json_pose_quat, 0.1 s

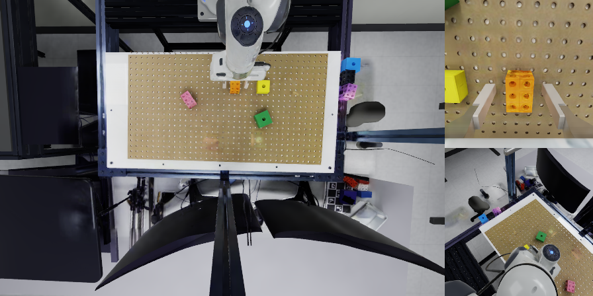R 385 61 33, 1 0 -100, 1 -100 0, 79. Camera 624 13 694, 6 -1 -100, 0 100 -1
{"arm": {"position": [0.385, 0.061, 0.033], "rotation": [0.000, -1.000, -0.003, -0.003], "gripper": 0.079}}

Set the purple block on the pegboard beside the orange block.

{"arm": {"position": [0.383, 0.086, 0.078], "rotation": [0.000, -1.000, 0.005, 0.002], "gripper": 0.080}}
